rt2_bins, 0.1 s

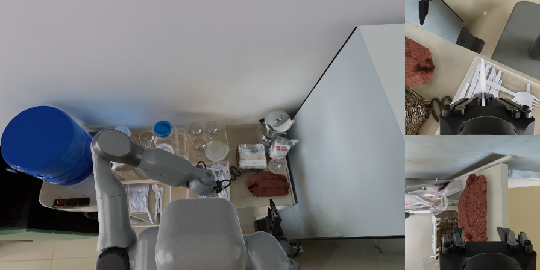R 178 -362 53, 89 -3 -46, -46 1 -89, 64. L 251 -123 72, 0 -29 -96, -41 87 -26, 7. Camera 34 -48 1280, 39 -2 -92, -6 -100 -1

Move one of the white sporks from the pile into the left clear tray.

0 128 128 128 128 128 128 76 122 148 128 130 128 120 255
